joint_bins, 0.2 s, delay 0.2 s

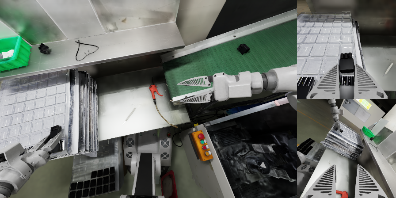R joints -40 -69 -51 -78 39 38 74, 508 -173 469, 10 87 -48, 82 20 53, 62. L joints 137 22 -49 -150 -75 63 30, 336 448 318, 65 17 -74, 25 -97 0, 45. Camera 308 -35 890, 37 2 -93, 0 -100 -2

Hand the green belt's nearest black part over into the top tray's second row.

128 128 128 128 128 128 128 136 131 132 130 130 126 122 130 123
